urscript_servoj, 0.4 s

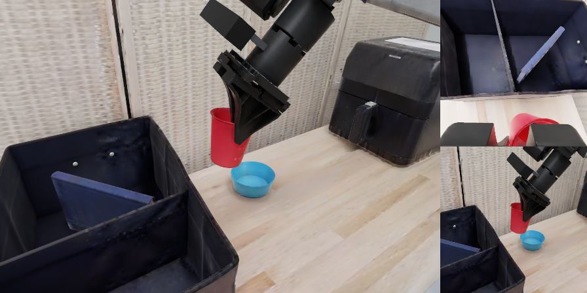R joints 31 96 112 -73 -21 -43, 303 220 282, 24 56 -79, 97 -22 13, 7. Camera -9 461 491, 72 -48 -50, -54 -84 2
servoj([0.5350, 1.6811, 1.9496, -1.2780, -0.3747, -0.7424])
rq_move(232)

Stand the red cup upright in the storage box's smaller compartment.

servoj([0.6986, 1.7344, 2.1020, -1.2898, -0.3242, -0.6345])
rq_move(255)
